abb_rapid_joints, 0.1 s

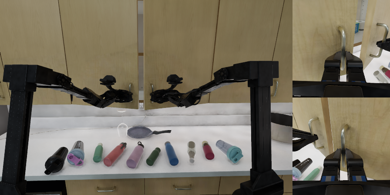R joints 15 11 17 -37 -34 31, 551 -80 425, 84 54 -2, 55 -84 0, 7. L joints -17 17 9 37 -34 -32, 568 43 426, 80 -60 1, -60 -80 1, 8. Camera -286 13 627, 96 -7 -25, -7 -100 0
T_ROB_R: MoveAbsJ [14.9,10.9,17.2,-36.9,-33.6,31.1], vmax, fine, tool0;
T_ROB_R: g_MoveTo 7.3;
T_ROB_L: MoveAbsJ [-17.0,16.5,9.3,36.9,-33.9,-31.8], vmax, fine, tool0;
T_ROB_L: g_MoveTo 7.9;

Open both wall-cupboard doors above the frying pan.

T_ROB_R: MoveAbsJ [13.6,4.4,26.1,-38.4,-36.5,32.0], vmax, fine, tool0;
T_ROB_R: g_MoveTo 1.5;
T_ROB_L: MoveAbsJ [-16.2,11.0,17.1,37.5,-35.7,-31.5], vmax, fine, tool0;
T_ROB_L: g_MoveTo 1.7;
